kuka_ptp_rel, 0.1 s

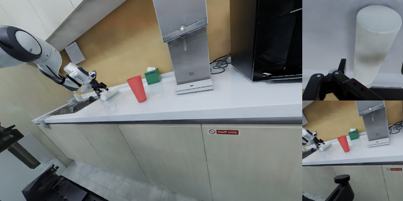R joints 24 48 9 -73 -40 147 52, 763 408 80, 55 3 -83, -6 100 0, 88. Camera 111 -437 222, 80 47 -37, 37 -87 -31

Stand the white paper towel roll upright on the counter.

PTP_REL {A1 0.03, A2 0.30, A3 -0.02, A4 0.37, A5 0.07, A6 -0.02, A7 -0.11}
GRIP(88.1)
